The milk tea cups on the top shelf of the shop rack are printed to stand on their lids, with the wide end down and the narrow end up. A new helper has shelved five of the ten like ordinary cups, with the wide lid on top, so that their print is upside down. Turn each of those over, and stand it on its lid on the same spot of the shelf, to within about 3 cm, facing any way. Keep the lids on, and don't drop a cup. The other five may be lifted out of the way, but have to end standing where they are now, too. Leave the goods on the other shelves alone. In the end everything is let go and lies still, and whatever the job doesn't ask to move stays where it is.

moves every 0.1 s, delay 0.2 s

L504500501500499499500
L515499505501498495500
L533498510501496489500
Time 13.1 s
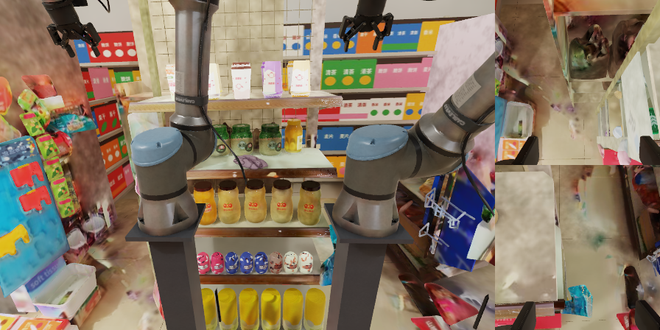C521 R592494481505589546600498493088 L359490493502588547600501494088

L552495515502493482500
L568492518501490477500
L580489518500488473500
L591487516497487469500
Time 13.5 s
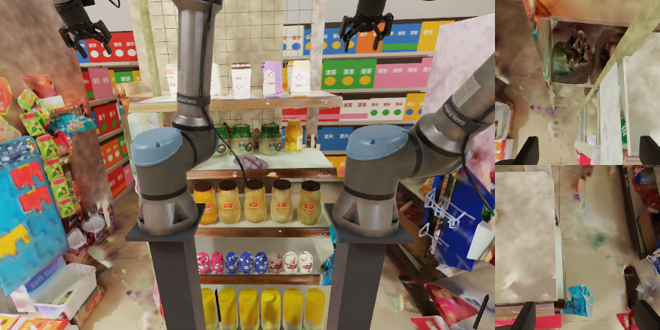C521 R592494481505589546600498493088 L375489498515586549598482502088

L598484512494486465500
L603480508491485463500
L604476503488484463500
L603473498486484463500
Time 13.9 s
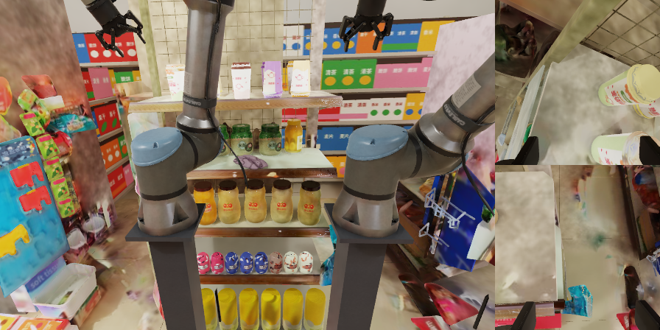C521 R592494481505589546600498493088 L409484503541577549581444520088

L599473493483485464500
L592473489481487465500
L584473485479488468500
L573474484480489472500
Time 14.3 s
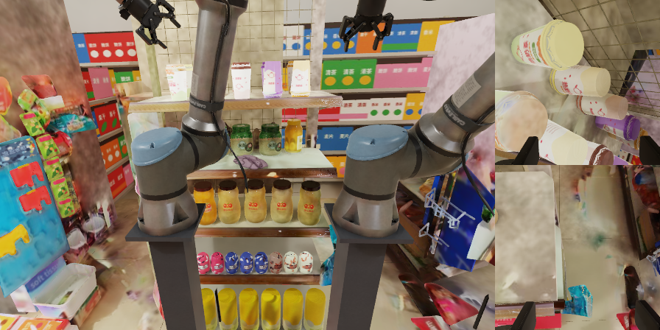C521 R592494481505589546600498493088 L441475502562564546548423543088

L562476484481491476500
L550480486484493480500
L537485489487495485500
L522491493492497492500
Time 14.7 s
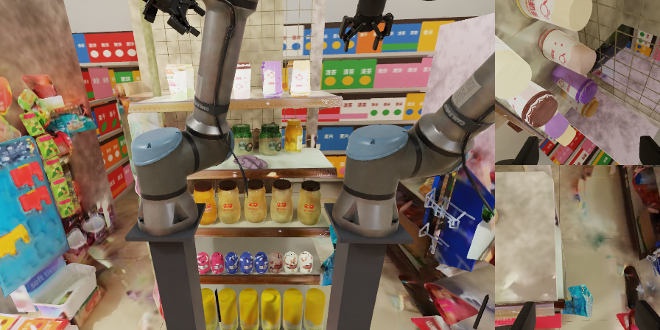C521 R592494481505589546600498493088 L469466496578549540511427568088

L510496497496499496500
L502499499
hold
hold
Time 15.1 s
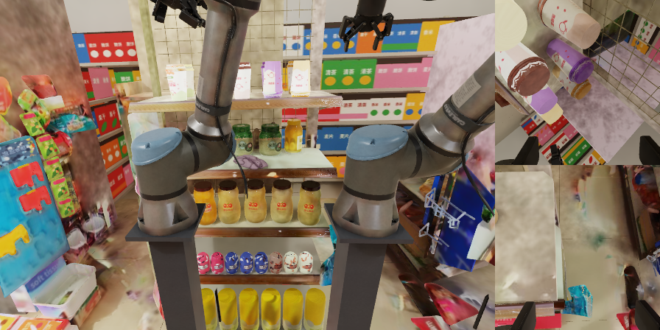C521 R592494481505589546600498493088 L474463494580545539503432573088

hold
R494499504
R478497515499497501500
R452495530498494501500
R425493542497491501500
R399494545496489501500
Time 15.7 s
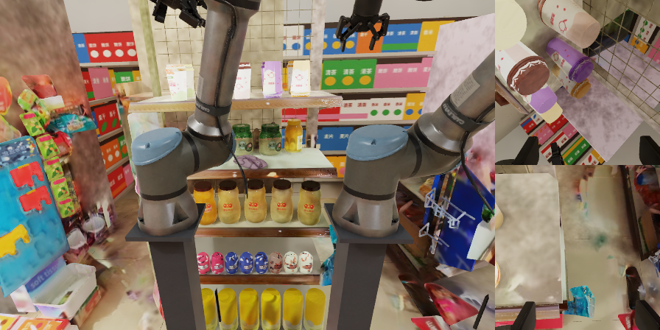C521 R586493485503589545600499496088 L474463494580545539503432573088

R380495541496488501500
R365498531496487501500
R359501517497487500500
R362504503497488499500
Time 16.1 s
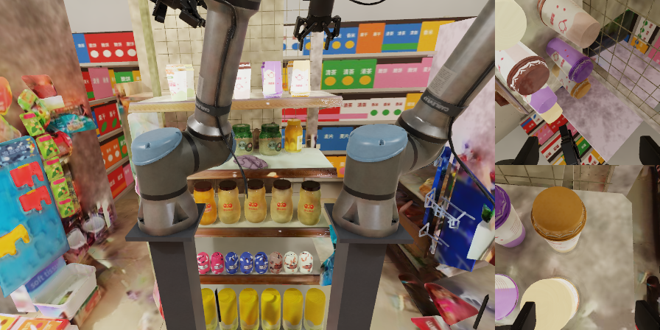C521 R551491498497591541600500508088 L474463494580545539503432573088

R377506491497490499500
R402506486498492499500
R438505488499495500500
R472502494
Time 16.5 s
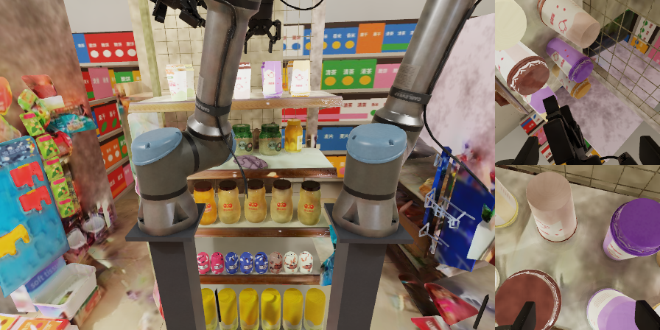C521 R500493498491593536597500524088 L474463494580545539503432573088

R493500499
hold
hold
hold
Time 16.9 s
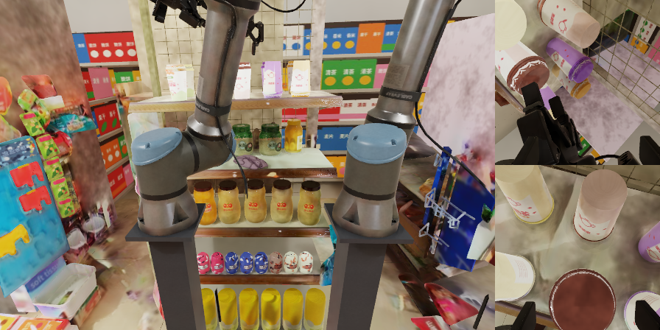C521 R493493497490593536597500525088 L474463494580545539503432573088

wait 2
R500505500
R500510500
R500514499
R501514499
R501514499
R502514500
R501514500
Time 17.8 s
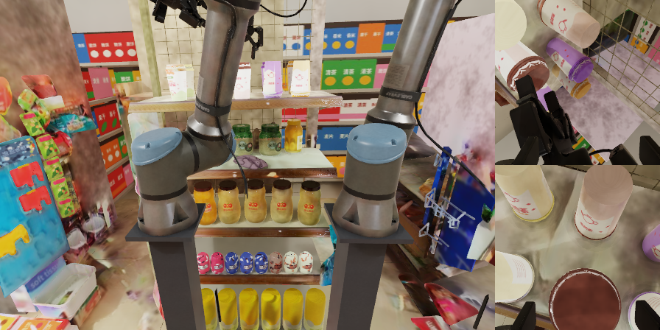C521 R493498497490593536597500525088 L474463494580545539503432573088

R501514500
R501514500
R501514500
R501511499
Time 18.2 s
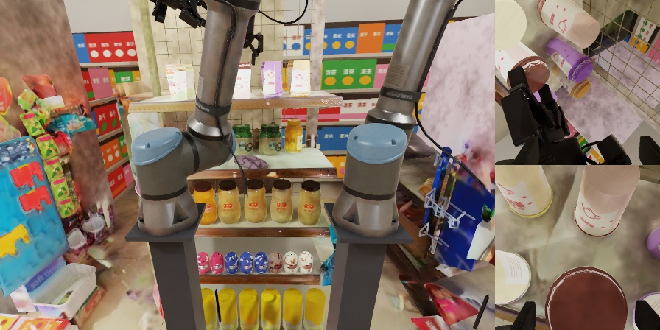C521 R493503497490593536597500525088 L474463494580545539503432573088

R502509499
R502505499500500500460
R501504500500500500460
R501501500500500500460
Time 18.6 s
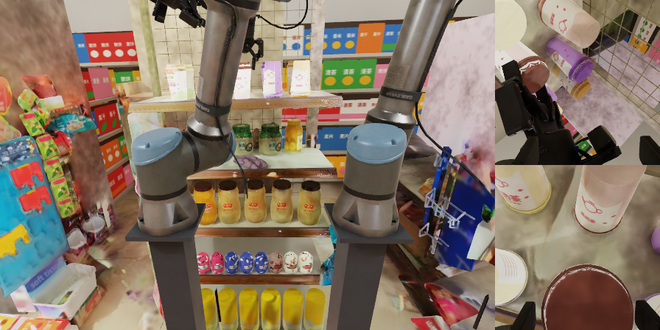C521 R493506497490593536597500525087 L474463494580545539503432573088

R501502500500500500460
R501496500500500499460
R501491500500500499460
R502486499498502503490
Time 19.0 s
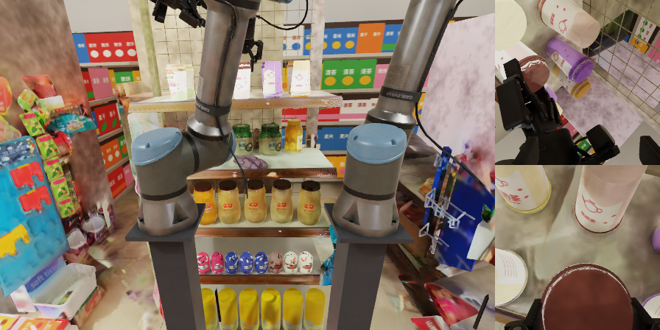C521 R493506497490593536597500525075 L474463494580545539503432573088

R500485499496504508490
R501485499493507514490
R501484500492508517490
R502484499491509519490
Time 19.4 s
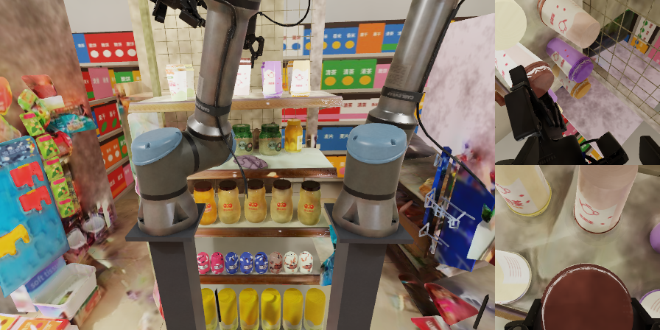C521 R493502497486593534597506522075 L474463494580545539503432573088

R502484499491509519490
R502485498491509518490
R503485499491509518490
R503485498491509518490
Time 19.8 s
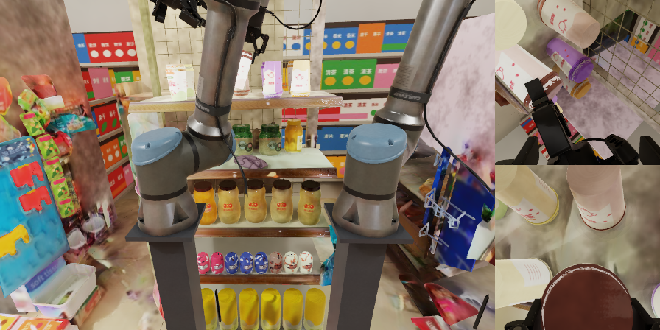C521 R494496496466591525594533508075 L474463494580545539503432573088

R504485499491509519490
R503486498491509518490
R504485499491509518490
R503485498490510518490
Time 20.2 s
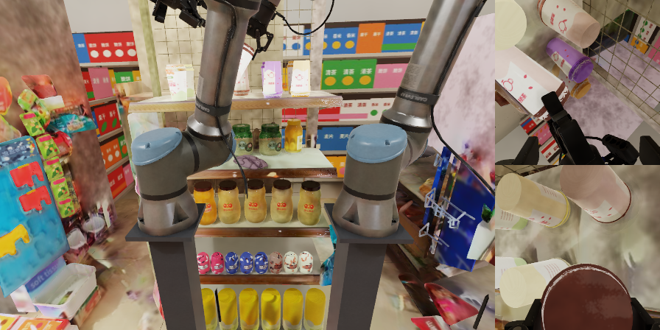C521 R494491496451585520586551495075 L474463494580545539503432573088

R504485499491510519490
R504485498491509518490
R504485499491509518490
R504485499491509518490
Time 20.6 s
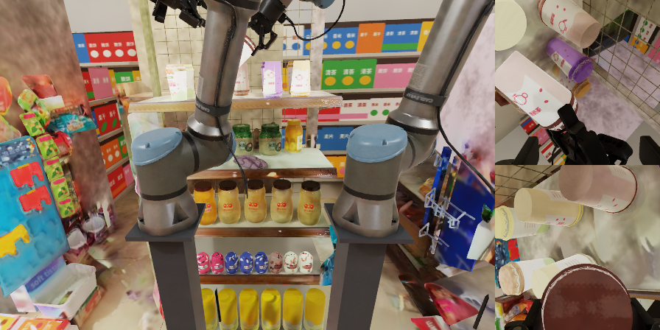C521 R495485495433572518568569477075 L474463494580545539503432573088

R504485499491509519490
R504485498491509519490
R503485499490509518490
R502485499490509518490
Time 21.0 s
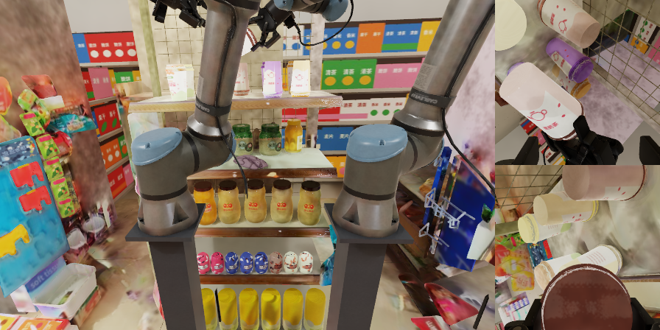C521 R497480495420557519548579462075 L474463494580545539503432573088

R503485500491509518490
R502485499491509518490
R502486500491509518490
R501485500490509518490
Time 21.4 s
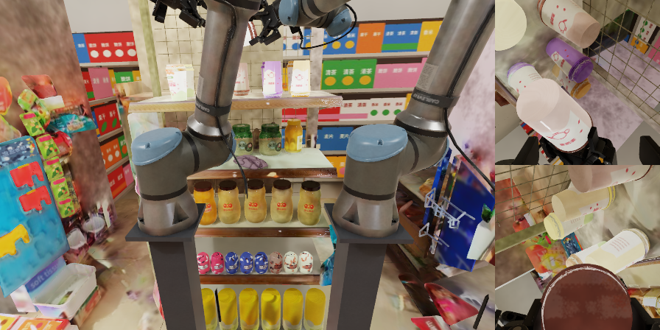C521 R497474495411540523524582448075 L474463494580545539503432573088

R502486500490509518490
R501491500494506511490
R501497501498503505490
R500501500
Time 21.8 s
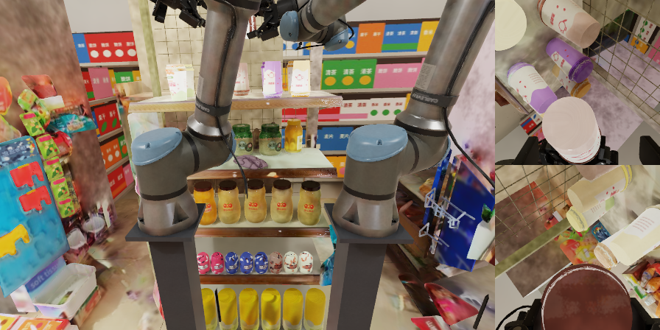C521 R498469495407525528503579439075 L474463494580545539503432573088

hold
hold
hold
hold
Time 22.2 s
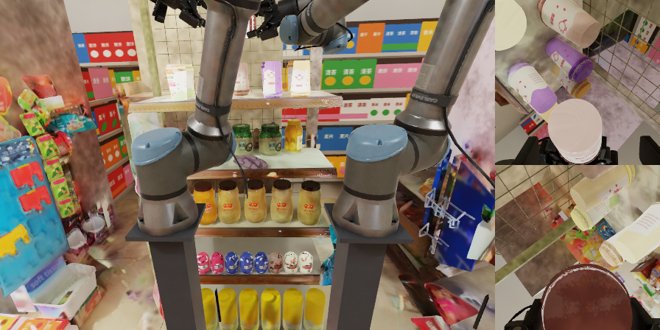C521 R498469495407523529500579438075 L474463494580545539503432573088

L504503498500500499500
L507507496499501497500
L511508497499502495500
L512507499499502495500
L513506501499502495500
L513506502498502495500
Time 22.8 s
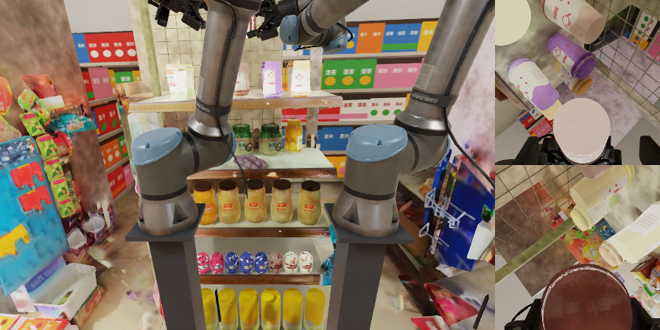C521 R498469495407523529500579438075 L477465493582543537502432574088

L513505502499501496500
L513505503
L513505503500500500486
L514505503500500500486
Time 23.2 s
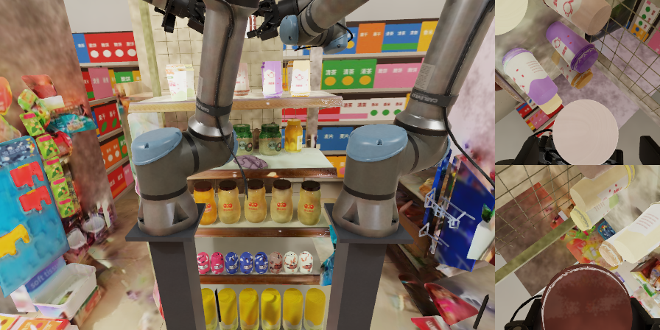C521 R498469495407523529500579438075 L481468494585538535499433574088

L511505502500500500486
L509504501
L505502501500500500460
L503501500500500500460
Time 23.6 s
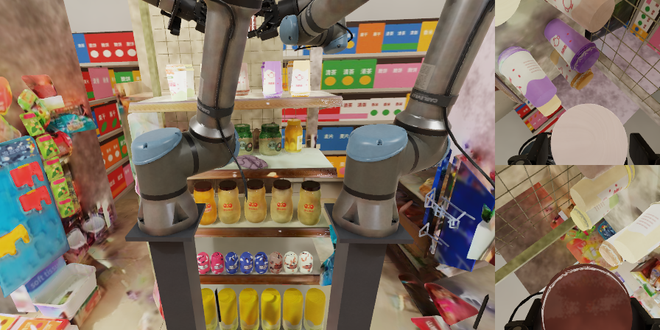C521 R498469495407523529500579438075 L485469495585538535499433574074

L501500500500500500460
L501500499500500500460
R500500500499499500514 L501500499500500500460
R500500500499499500513 L501500499500500500460
